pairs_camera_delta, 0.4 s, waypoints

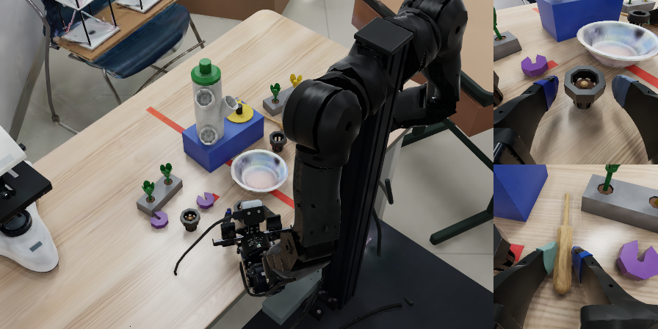R 111 -90 1572, -70 -3 71, 58 -61 54, 16. L -5 96 1377, -20 -60 77, 98 -15 14, 58. Camera 1126, 0 -67 -74

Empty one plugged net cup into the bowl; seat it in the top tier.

R: position x=+0 y=+0 z=+0 rotation rx=-0.1 ry=+0.0 rz=+0.0 grip=-16 | L: position x=-1 y=+0 z=+1 rotation rx=+0.0 ry=-0.1 rz=+0.0 grip=-58
